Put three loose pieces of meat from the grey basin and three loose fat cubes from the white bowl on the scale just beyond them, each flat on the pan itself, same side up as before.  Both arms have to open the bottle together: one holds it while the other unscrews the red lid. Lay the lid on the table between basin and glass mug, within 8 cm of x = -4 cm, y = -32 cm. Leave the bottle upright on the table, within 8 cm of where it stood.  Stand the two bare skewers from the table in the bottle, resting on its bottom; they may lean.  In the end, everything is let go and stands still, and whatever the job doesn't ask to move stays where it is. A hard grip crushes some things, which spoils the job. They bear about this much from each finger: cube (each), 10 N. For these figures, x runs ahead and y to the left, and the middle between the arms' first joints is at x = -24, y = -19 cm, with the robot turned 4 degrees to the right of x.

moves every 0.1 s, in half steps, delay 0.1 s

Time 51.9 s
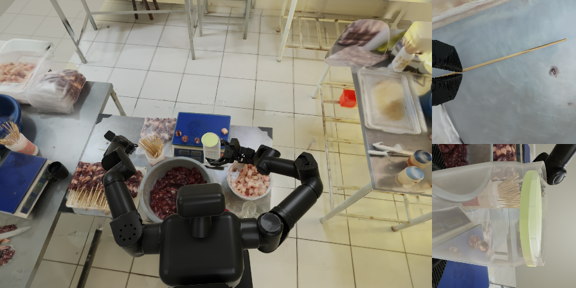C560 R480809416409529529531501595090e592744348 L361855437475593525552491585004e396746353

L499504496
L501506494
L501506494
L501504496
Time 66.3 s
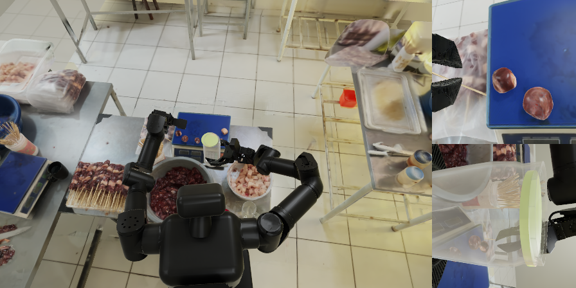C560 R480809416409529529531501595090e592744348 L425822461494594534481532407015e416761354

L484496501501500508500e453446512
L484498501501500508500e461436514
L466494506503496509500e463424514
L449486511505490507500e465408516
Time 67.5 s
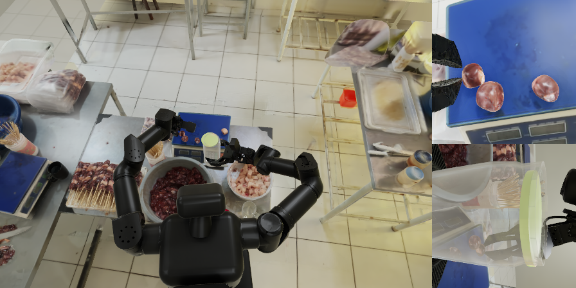C560 R480809416409529529531501595090e592744348 L441825458501595530470529409015e414734361

L358464532512470512500e524418504
L356462534512470512500e510436500
L358462532512470512500e498452498
L367464532512472512500
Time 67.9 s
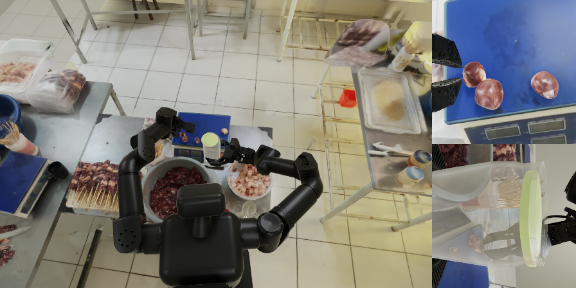C560 R480809416409529529531501595090e592744348 L440826458500595530471529409016e420727362

L386470525508476510500
L400478517507476505500
L400480517507476505500
L400482517507476505500
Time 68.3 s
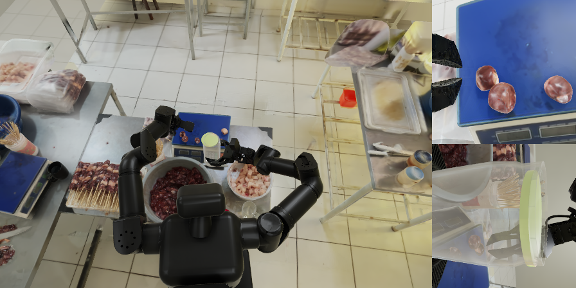C560 R480809416409529529531501595090e592744348 L437824459498595532471530409016e420725362

L397480519507476505500
L427486510505484505500
L461492505504490503500
L479498502
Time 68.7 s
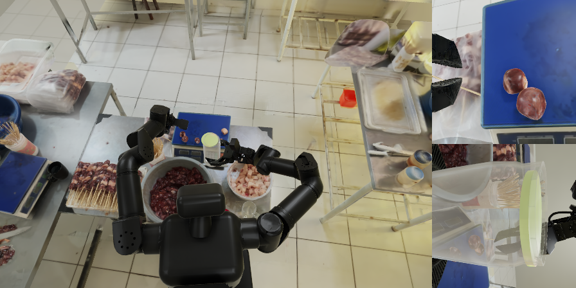C560 R480809416409529529531501595090e592744348 L426822461493594534479532408016e418724362

L486498502
L490498500
L496500501
hold
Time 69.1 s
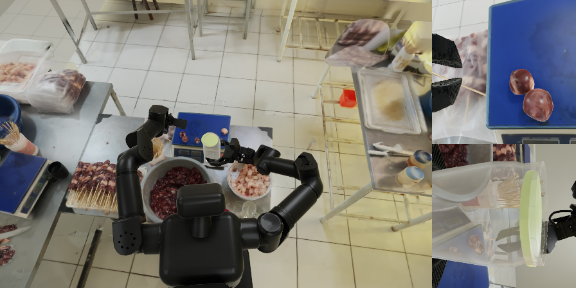C560 R480809416409529529531501595090e592744348 L424821461492594534480532408016e418723362

hold
hold
hold
L501516496
L501530494
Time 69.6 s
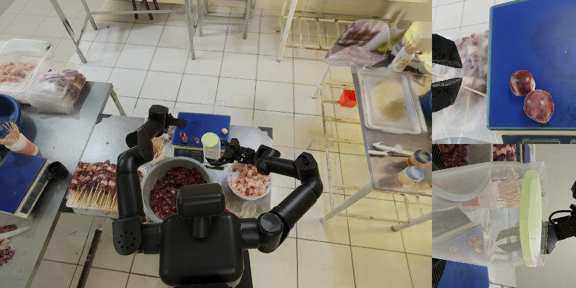C560 R480809416409529529531501595090e592744348 L424822462492593535480533408015e418724362

L501550492498502500500
L501560492
L500562490
L502558488e498548498
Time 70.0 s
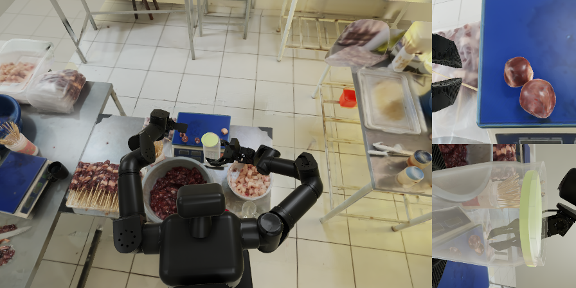C560 R480809416409529529531501595090e592744348 L424831460493594534480532407015e419730362

L502550490e494544497
L504548487
L502542488
L499536492
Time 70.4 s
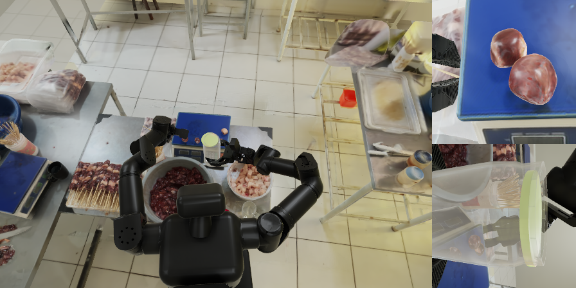C560 R480809416409529529531501595090e592744348 L425841458493594534479532407016e418737362

L501520496
L502506500
hold
hold
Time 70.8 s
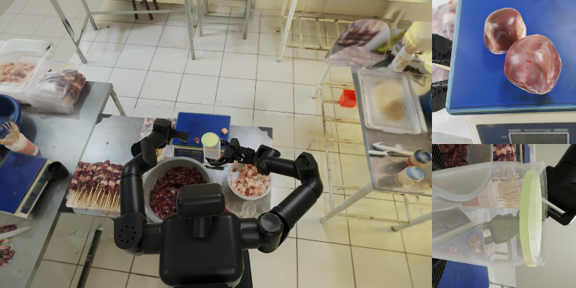C560 R480809416409529529531501595090e592744348 L425845457492594534480532407016e419740361

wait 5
L502504498
L502508498
L502510498498498500500
L500510500
L500510500
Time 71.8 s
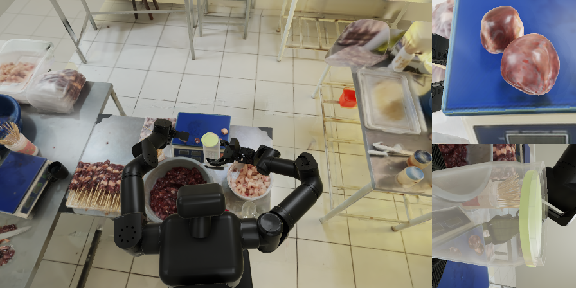C560 R480809416409529529531501595090e592744348 L425846457492594533480531407015e420741361

L500510500
L500510502
L500510502e497522495
L498512502e497522495
